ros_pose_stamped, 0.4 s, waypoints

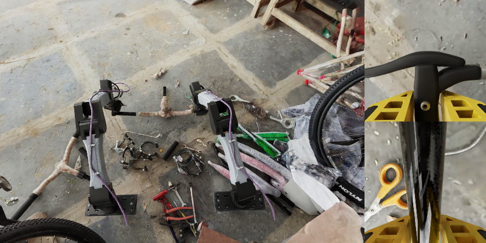R 532 -164 71, 27 -17 -95, -96 -8 -26, 22. L 556 350 97, 36 8 -93, -24 -95 -18, 21. Camera -130 -30 1123, 49 -1 -87, -3 -100 -1
right_pose: {position: {x: 0.5316, y: -0.1635, z: 0.0706}, orientation: {x: -0.716, y: 0.679, z: -0.156, w: 0.031}}
right_gripper: {position: 0.0219}
left_pose: {position: {x: 0.5563, y: 0.3497, z: 0.0966}, orientation: {x: -0.973, y: 0.136, z: -0.177, w: 0.066}}
left_gripper: {position: 0.0211}

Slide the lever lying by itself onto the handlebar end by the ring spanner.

right_pose: {position: {x: 0.5319, y: -0.1484, z: 0.0725}, orientation: {x: -0.725, y: 0.671, z: -0.147, w: 0.049}}
right_gripper: {position: 0.0000}
left_pose: {position: {x: 0.5603, y: 0.2742, z: 0.0883}, orientation: {x: -0.976, y: 0.141, z: -0.164, w: 0.024}}
left_gripper: {position: 0.0000}
